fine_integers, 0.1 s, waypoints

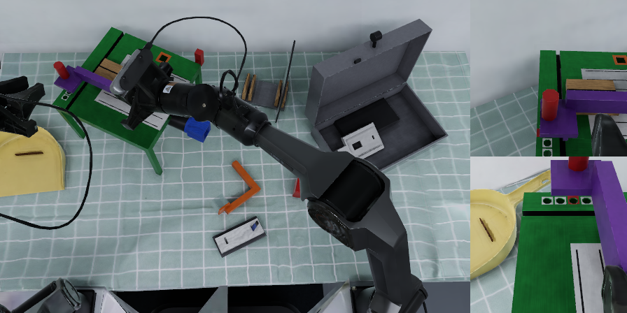R 391 194 211, 39 79 -48, 90 -44 0, 14. L 336 317 310, 82 -40 -41, -44 -90 2, 25. Camera 0 2 847, 37 -3 -93, -1 -100 3
39062,19444,21106,-19668,-12269,-11649,1387,33558,31681,30998,23848,-5342,15322,2488

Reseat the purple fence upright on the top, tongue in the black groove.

39189,19418,20369,-19808,-12210,-11447,0,33477,31720,30994,23865,-5408,15172,2510
